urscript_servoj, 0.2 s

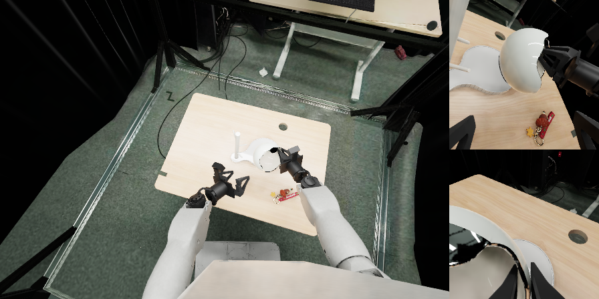R joints 2 -9 10 58 -5 16 17, 554 -172 149, 86 38 -34, 40 -92 -2, 12. L joints -16 6 -13 -79 22 10 33, 423 16 199, 62 -71 -34, -45 -67 59, 89. Torso joints -65. Base. Camera 164 61 1064, 40 2 -92, 1 -100 -1
servoj([0.0425, -0.1653, 0.1787, 1.0168, -0.0887, 0.2766, 0.2889]) # right
rq_move(221) # right
servoj([-0.2837, 0.0993, -0.2201, -1.3790, 0.3924, 0.1697, 0.5703]) # left
rq_move(2) # left
set_torso([-0.065])
set_base([0.000, 0.000, 0.0000])

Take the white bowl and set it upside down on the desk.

servoj([0.0542, -0.1560, 0.1654, 1.0078, -0.1268, 0.3258, 0.3227]) # right
rq_move(255) # right
servoj([-0.2668, 0.0847, -0.2220, -1.3617, 0.4121, 0.2092, 0.5809]) # left
